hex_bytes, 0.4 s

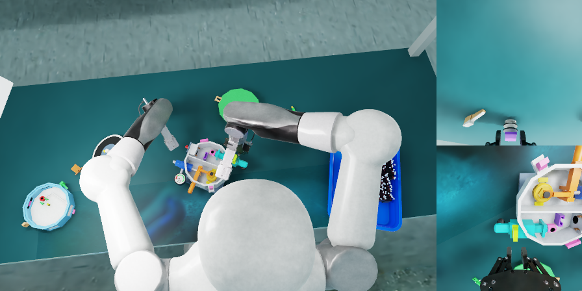R 50 1092 398, 0 100 0, -93 0 37, 18. L -303 1221 613, -30 86 41, -81 0 -59, 34. Camera 1260, -1 93 36, 100 1 0

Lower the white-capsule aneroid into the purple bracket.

800800800800800800BE680880482E800800800FFF
